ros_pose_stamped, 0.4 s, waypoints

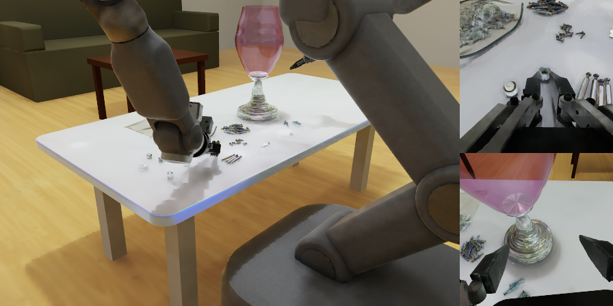R 309 -341 190, 80 19 -57, 25 -97 2, 88. L 265 101 12, 44 -75 -48, -86 -51 0, 14. Camera -487 802 452, 64 -66 -40, -72 -70 0
right_pose: {position: {x: 0.3087, y: -0.3411, z: 0.1898}, orientation: {x: -0.877, y: -0.116, z: -0.463, w: 0.049}}
right_gripper: {position: 0.0882}
left_pose: {position: {x: 0.2653, y: 0.1007, z: 0.0122}, orientation: {x: 0.749, y: -0.426, z: 0.440, w: 0.254}}
left_gripper: {position: 0.0138}

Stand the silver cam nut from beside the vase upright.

left_pose: {position: {x: 0.2648, y: 0.1014, z: 0.0117}, orientation: {x: 0.750, y: -0.426, z: 0.439, w: 0.253}}
left_gripper: {position: 0.0263}
